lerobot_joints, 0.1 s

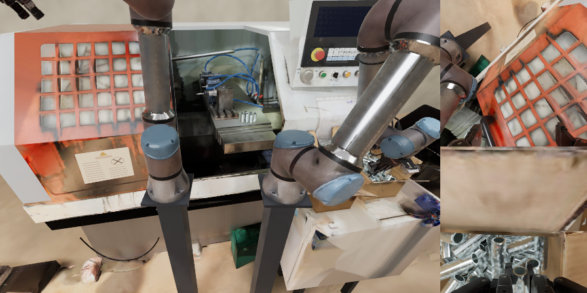R joints -154 -118 -130 -17 110 -72, 167 -656 121, 36 6 -93, -17 99 0, 19. L joints 17 -85 -62 -146 72 144, 121 545 713, 41 -26 -87, 53 85 0, 88. Camera -564 13 732, 84 1 -55, 1 -100 0
{"right_j1.pos": -154.4, "right_j2.pos": -117.6, "right_j3.pos": -129.8, "right_j4.pos": -16.6, "right_j5.pos": 109.8, "right_j6.pos": -72.3, "right_grip.pos": 21, "left_j1.pos": 17.3, "left_j2.pos": -84.8, "left_j3.pos": -61.6, "left_j4.pos": -145.9, "left_j5.pos": 72.0, "left_j6.pos": 143.6, "left_grip.pos": 100}

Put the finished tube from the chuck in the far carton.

{"right_j1.pos": -154.5, "right_j2.pos": -116.7, "right_j3.pos": -129.8, "right_j4.pos": -17.5, "right_j5.pos": 109.8, "right_j6.pos": -72.4, "right_grip.pos": 39, "left_j1.pos": 17.3, "left_j2.pos": -84.8, "left_j3.pos": -61.6, "left_j4.pos": -145.9, "left_j5.pos": 72.0, "left_j6.pos": 143.6, "left_grip.pos": 100}
